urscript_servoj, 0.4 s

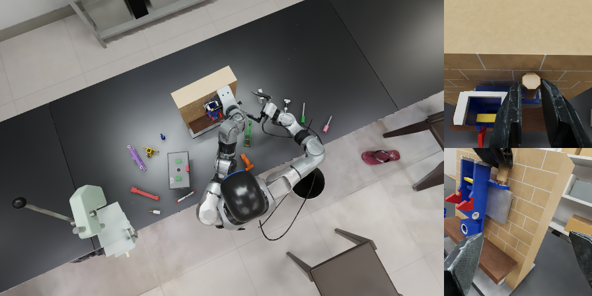R joints -29 -82 47 5 74 -40 26, 351 -195 193, 76 65 8, 61 -75 26, 81. L joints -107 -28 30 39 -25 65 73, 401 -89 251, 86 4 -52, 6 -100 2, 16. Camera 17 69 1189, 20 -8 -98, -41 -91 -1
servoj([-0.5042, -1.4327, 0.8218, 0.0904, 1.2974, -0.6965, 0.4465]) # right
rq_move(2) # right
servoj([-1.8745, -0.4973, 0.5179, 0.6731, -0.4316, 1.1383, 1.2732]) # left
rq_move(206) # left

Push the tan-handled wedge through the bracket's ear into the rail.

rq_move(0) # right
servoj([-1.8990, -0.4860, 0.5112, 0.7048, -0.4228, 1.1319, 1.2675]) # left
rq_move(168) # left
